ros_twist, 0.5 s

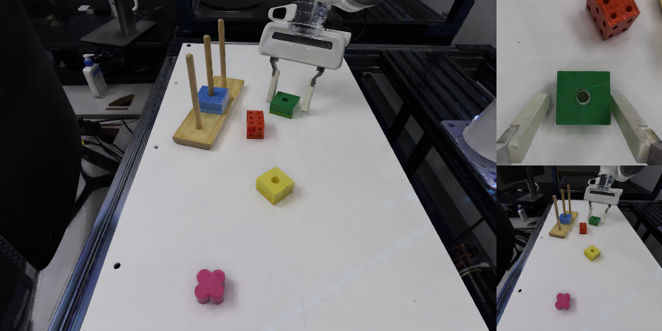R 447 -152 20, 17 39 -90, 91 -42 -1, 76. Camera 563 449 416, -2 -69 -72, -100 1 3

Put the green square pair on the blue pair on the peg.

twist: {linear: {x: 0.000, y: -0.001, z: -0.001}, angular: {x: 0.00, y: 0.00, z: 0.00}}
gripper: {position: 0.078}
